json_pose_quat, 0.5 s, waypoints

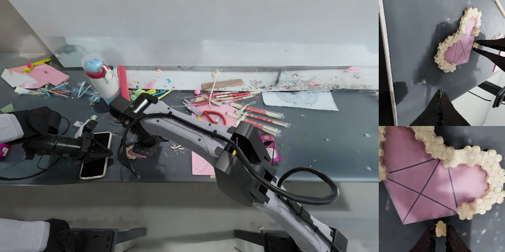R 282 139 14, 3 13 -99, 96 -27 -1, 11. L 252 267 49, 12 -70 -71, 14 -69 71, 0. Camera 57 -4 562, 51 1 -86, 1 -100 -1
{"right": {"position": [0.282, 0.139, 0.014], "rotation": [0.042, -0.796, -0.602, -0.050], "gripper": 0.011}, "left": {"position": [0.252, 0.267, 0.049], "rotation": [0.381, 0.920, 0.089, 0.026], "gripper": 0.000}}

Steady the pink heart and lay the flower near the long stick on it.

{"right": {"position": [0.282, 0.140, 0.034], "rotation": [0.045, -0.795, -0.602, -0.064], "gripper": 0.006}, "left": {"position": [0.251, 0.268, 0.048], "rotation": [0.381, 0.919, 0.096, 0.027]}}
